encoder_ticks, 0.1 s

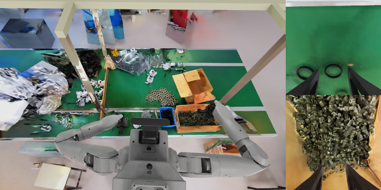R joints -11 -81 28 101 13 -19 76, 451 -547 162, -1 -9 -100, 100 -6 0, 37. L joints 30 60 -68 -113 -51 -31 69, 378 217 13, 0 -1 -100, -4 100 -1, 46. Camera -108 38 1422, 51 0 -86, 3 -100 2
1923,1122,2370,3193,2196,1834,2910,37,2384,2725,1270,757,1470,1694,2831,46

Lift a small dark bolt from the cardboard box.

1921,1148,2381,3163,2232,1796,2914,37,2384,2725,1270,757,1470,1694,2831,46
